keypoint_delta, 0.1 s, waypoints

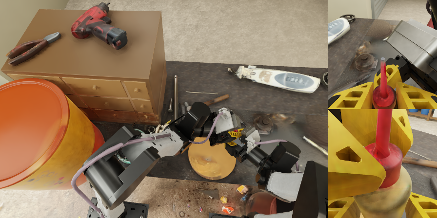R 211 676 213, -57 30 76, 80 1 59, 41. L 207 619 218, 95 31 6, 7 -1 -100, 23. Camera 811, -6 89 44, 100 7 0

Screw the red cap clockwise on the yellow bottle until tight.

R500500500508499506491499494 L498503500500499506501499494
